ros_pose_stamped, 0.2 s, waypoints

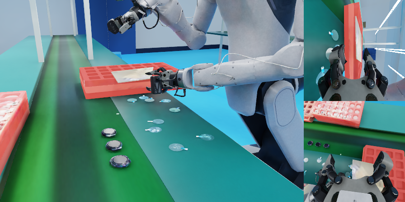R 458 -248 300, 82 12 -56, 16 -99 2, 121. L 325 -193 97, 64 -74 -19, 1 -24 97, 51. Camera 654 769 366, -32 -89 -33, -94 33 0
right_pose: {position: {x: 0.4584, y: -0.2479, z: 0.3002}, orientation: {x: -0.881, y: -0.074, z: -0.467, w: 0.028}}
right_gripper: {position: 0.1206}
left_pose: {position: {x: 0.3251, y: -0.1928, z: 0.0970}, orientation: {x: 0.742, y: 0.215, z: 0.268, w: 0.576}}
left_gripper: {position: 0.0506}

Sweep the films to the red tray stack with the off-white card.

right_pose: {position: {x: 0.4583, y: -0.2482, z: 0.3000}, orientation: {x: -0.881, y: -0.075, z: -0.467, w: 0.027}}
left_pose: {position: {x: 0.3224, y: -0.1967, z: 0.0937}, orientation: {x: 0.740, y: 0.220, z: 0.268, w: 0.576}}
left_gripper: {position: 0.0504}
